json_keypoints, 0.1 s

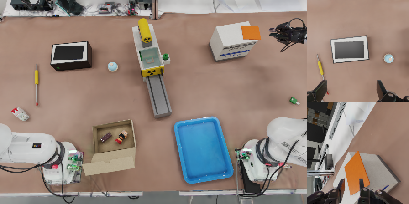R 629 -637 234, 63 54 -56, -28 -52 -81, 26. L 591 510 461, 6 2 -100, 0 -100 -2, 84. Camera -86 18 1053, 35 1 -94, -1 -100 -1
{"right": {"points": [553.6, -701.2, 301.2, 635.4, -624.7, 252.3, 622.3, -648.8, 214.8]}, "left": {"points": [583.4, 507.7, 580.4, 590.8, 457.8, 459.8, 590.6, 561.6, 461.5]}}

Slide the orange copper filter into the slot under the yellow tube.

{"right": {"points": [545.1, -732.9, 237.8, 635.5, -650.7, 241.7, 631.1, -656.8, 196.1]}, "left": {"points": [583.4, 507.7, 580.5, 590.8, 457.8, 459.9, 590.6, 561.5, 461.5]}}
